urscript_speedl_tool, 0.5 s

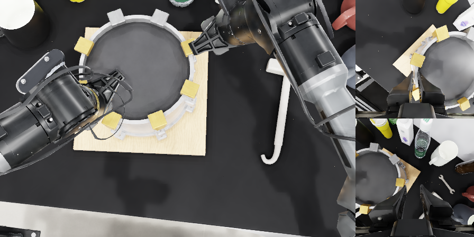R 68 613 291, -22 91 34, 86 1 51, 31. L -142 665 176, -3 97 26, 73 -16 67, 9. Camera 800, 0 97 22, 100 0 0

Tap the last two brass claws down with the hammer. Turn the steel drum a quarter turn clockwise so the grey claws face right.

speedl(in_tool([0.039, -0.037, 0.063, 0.04, -0.02, -0.25]), a=5) # right
rq_move(177) # right
speedl(in_tool([0.000, 0.000, 0.000, 0.00, 0.00, 0.00]), a=5) # left
rq_move(255) # left
